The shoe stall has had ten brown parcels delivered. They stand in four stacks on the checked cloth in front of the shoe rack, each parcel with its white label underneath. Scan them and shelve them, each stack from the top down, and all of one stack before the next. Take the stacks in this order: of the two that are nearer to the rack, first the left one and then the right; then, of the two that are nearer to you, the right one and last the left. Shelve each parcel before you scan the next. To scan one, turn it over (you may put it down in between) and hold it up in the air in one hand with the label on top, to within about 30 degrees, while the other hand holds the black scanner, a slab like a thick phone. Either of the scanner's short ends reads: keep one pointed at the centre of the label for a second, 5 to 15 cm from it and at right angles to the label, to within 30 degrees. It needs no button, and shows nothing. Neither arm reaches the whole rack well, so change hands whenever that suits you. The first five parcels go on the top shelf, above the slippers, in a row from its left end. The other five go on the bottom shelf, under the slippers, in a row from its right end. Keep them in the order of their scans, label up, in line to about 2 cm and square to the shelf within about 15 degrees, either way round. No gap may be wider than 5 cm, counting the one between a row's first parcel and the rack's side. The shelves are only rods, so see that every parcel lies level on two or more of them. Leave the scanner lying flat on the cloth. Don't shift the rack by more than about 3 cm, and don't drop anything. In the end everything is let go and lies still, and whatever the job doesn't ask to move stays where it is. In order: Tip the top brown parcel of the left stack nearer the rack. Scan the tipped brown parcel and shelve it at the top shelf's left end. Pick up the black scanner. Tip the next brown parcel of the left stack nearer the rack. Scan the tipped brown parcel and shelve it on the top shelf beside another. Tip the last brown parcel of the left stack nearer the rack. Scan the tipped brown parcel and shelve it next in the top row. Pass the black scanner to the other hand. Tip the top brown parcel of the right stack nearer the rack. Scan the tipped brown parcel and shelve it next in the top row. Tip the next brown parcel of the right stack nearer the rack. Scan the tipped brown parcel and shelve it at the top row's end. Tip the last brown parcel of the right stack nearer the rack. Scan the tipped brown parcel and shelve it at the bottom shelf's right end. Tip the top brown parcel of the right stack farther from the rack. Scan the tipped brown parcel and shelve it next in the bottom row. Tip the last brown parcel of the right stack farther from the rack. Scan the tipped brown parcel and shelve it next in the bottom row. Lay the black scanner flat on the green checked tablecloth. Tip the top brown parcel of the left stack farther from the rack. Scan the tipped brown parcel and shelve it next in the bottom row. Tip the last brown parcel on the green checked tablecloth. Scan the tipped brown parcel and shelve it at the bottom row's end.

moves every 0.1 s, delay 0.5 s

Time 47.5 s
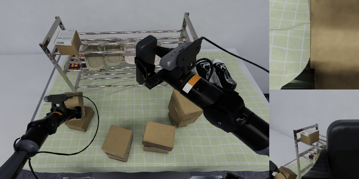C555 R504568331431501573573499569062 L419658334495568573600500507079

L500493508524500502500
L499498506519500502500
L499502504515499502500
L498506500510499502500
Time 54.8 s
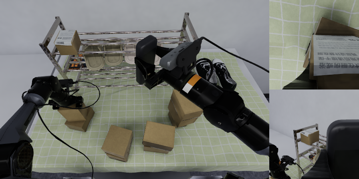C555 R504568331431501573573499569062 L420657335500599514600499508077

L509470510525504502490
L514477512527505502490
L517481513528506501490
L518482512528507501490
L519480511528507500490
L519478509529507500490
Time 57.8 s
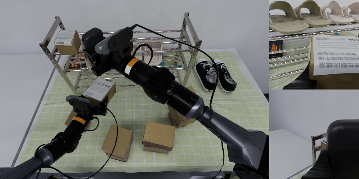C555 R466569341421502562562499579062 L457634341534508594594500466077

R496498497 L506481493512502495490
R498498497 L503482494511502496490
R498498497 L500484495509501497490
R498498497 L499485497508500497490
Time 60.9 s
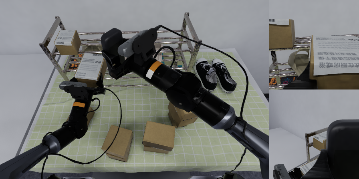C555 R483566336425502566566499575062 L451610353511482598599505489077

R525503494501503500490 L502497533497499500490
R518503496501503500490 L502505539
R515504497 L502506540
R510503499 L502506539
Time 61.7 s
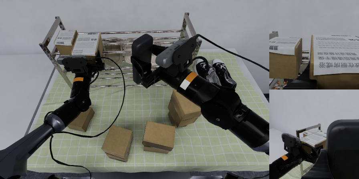C555 R502568330430502571571499570062 L450597371500485599600500500077

R503501502 L501504516
R503500502 L501504513
R502499501 L500504511
L500504511
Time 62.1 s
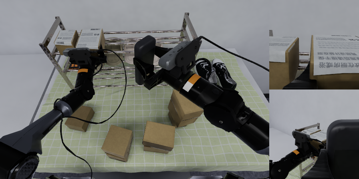C555 R503568330430502571571499570062 L450599381500486599600500500077

L500502509
L500504507
L500507506
L500506505
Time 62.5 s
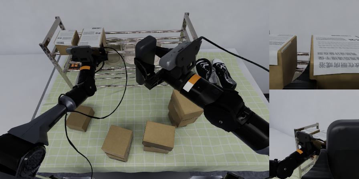C555 R504568331431502572572499569062 L451601385500486599600500500077

L500506505
L499506504
L499505504
L499506504
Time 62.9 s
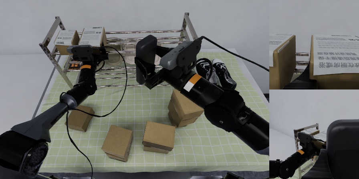C555 R504568331431502572572499569062 L451601386500485599600499500077

L499506504
L500505504
L500505503
L500504502
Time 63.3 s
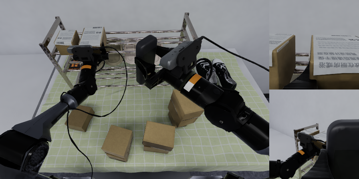C555 R504568331431502572572499569062 L451601386500485599600499500077

L500504501
L501503501
L501503500
L501503500
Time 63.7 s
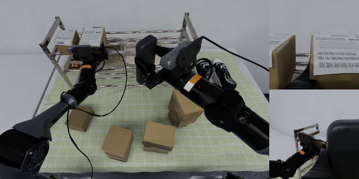C555 R504568330431502572572499569062 L451602387500485599600499500077

L501503500
L501503500
L501503500
L501502500
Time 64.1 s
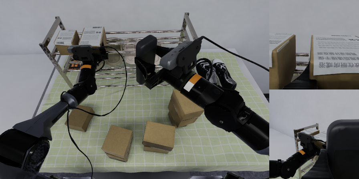C555 R504568330431502572572499569062 L450602387500485599600500500077

L501502500
L501502500
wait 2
L500501500500500500514
L500501500500500500514
L500501500500500500510
L499498499
L498495499
L498495499
L499495499
L499495499
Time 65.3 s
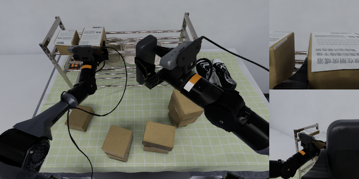C555 R504568330431502572572499569062 L451603388501487599600501499089

L499496499
L499496499
L499496499
L499498500
L499498500
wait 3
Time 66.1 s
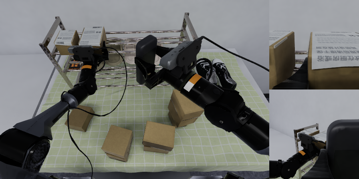C555 R504568330431502572572499569062 L451603387501486599600501499089

L501499497
L501500494499500500500
L501499485
L500498477498499500500
L502497468497500500500
L503495461496500501500
L502496459494501501500
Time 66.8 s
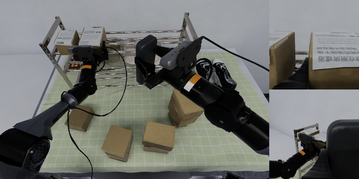C555 R504568330431502572572499569062 L450603387501486599600500499089

L503498460492502502500
L501511471487506503500
L501523480483510504500
L497537487480512505500
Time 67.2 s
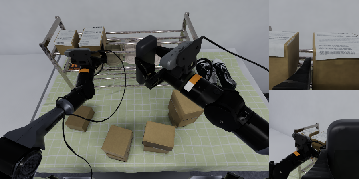C555 R504568330431502572572499569062 L450601378499487599600499501089

L493546489478511505500
L496537492483508504500
L495536490483507503510
L491537486482506503510
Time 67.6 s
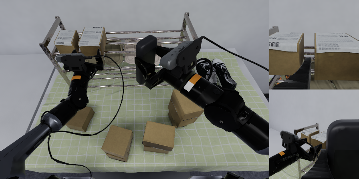C555 R504568330431502572572499569062 L449599367503496600600502497089

L491534486484505503505
L490535484483504503500
L489537481481504502500
L490535481482503502500
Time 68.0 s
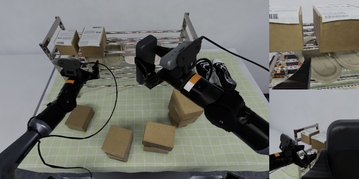C555 R504568330431502572572499569062 L445610364512515598599505487094

L490538480480503502500
L490541480478503502500
L493533483483503501500
L497534486481503501500
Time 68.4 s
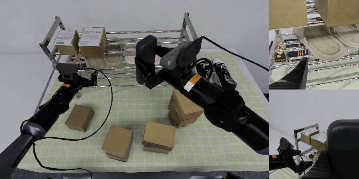C555 R504568330431502572572499569062 L440620359514532594598506483099

L499538488479504502500
L499543488475504502500
L497545487474504503500
L495543485473503503500
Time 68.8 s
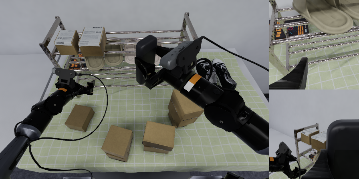C555 R504568330431502572572499569062 L436631354515551585598505480099

L492541482473503503500
L489538480473501503500
L488536477473501503500
L486533475474499504500
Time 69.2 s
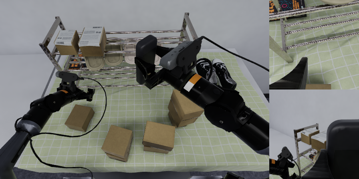C555 R504568330431502572572499569062 L435642350516569571597503475099

L484531474473499504500
L483529473473498505500
L483526474475498505500
L488519480481498503500
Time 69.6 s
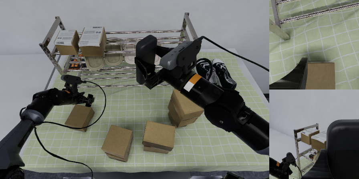C555 R504568330431502572572499569062 L431653345513586550596500474099

L491517486485499502500
L493517490487499502500
L494518491488500502500
L495516491489500501500
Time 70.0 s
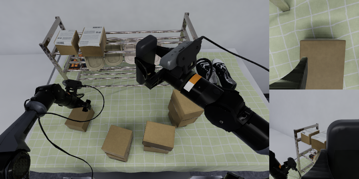C555 R504568330431502572572499569062 L426661338507596526597500476099

L496513492490500501500
L497512494492500501500
L498511494492500501500
L498511494493500500500
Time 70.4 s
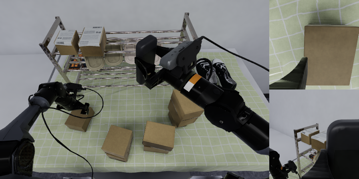C555 R504568330431502572572499569062 L423666336504599514597500477099

L498511494493500500500
L499509495494500500500
L500506495495500500500
L501503495496500500500
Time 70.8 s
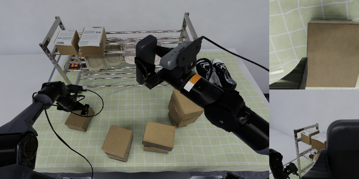C555 R504568330431502572572499569062 L421669335502600508597500477099

L501503494496500499500
L501503494496500499500
L501502495496501499500
L501502496497501500500
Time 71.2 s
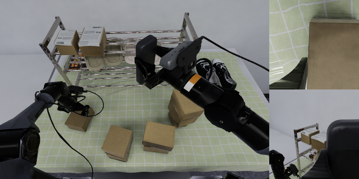C555 R504568330431502572572499569062 L421671335501600505597500477099

L501501497
hold
hold
hold
